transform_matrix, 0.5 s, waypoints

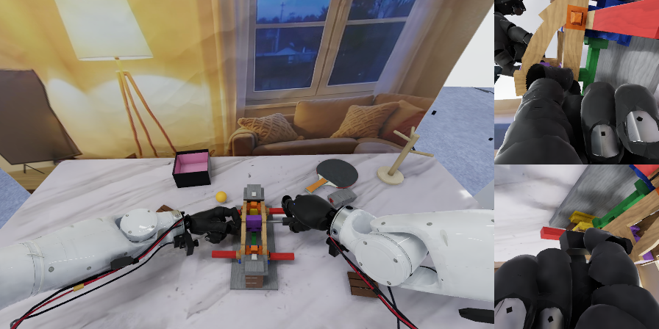R 465 -111 125, 2 50 -86, -100 4 -1, 12, tips -49 -118 188, -40 -138 195, -50 -116 104, -25 -109 113, -14 -106 107. L 463 20 99, -23 -97 11, 64 -24 -73, 0, tips -10 132 200, -4 126 193, -23 116 122, -2 109 119, 11 106 112. Camera 164 -9 619, 72 1 -69, 0 -100 -2
right matrix: -0.029 -0.999 0.024 0.465 -0.863 0.037 0.504 -0.111 -0.504 -0.007 -0.864 0.125; gripper: 0.012; thumb: -0.049 -0.118 0.188; index: -0.040 -0.138 0.195; middle: -0.050 -0.116 0.104; ring: -0.025 -0.109 0.113; little: -0.014 -0.106 0.107
left matrix: -0.731 0.644 -0.227 0.463 0.093 -0.236 -0.967 0.020 -0.676 -0.728 0.112 0.099; gripper: 0.000; thumb: -0.010 0.132 0.200; index: -0.004 0.126 0.193; middle: -0.023 0.116 0.122; ring: -0.002 0.109 0.119; little: 0.011 0.106 0.112

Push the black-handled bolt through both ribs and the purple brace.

right matrix: -0.030 -0.999 0.026 0.465 -0.864 0.039 0.503 -0.111 -0.503 -0.007 -0.864 0.125; gripper: 0.000; thumb: -0.050 -0.118 0.188
left matrix: -0.731 0.641 -0.233 0.464 0.099 -0.239 -0.966 0.014 -0.675 -0.729 0.111 0.100; little: 0.011 0.106 0.111
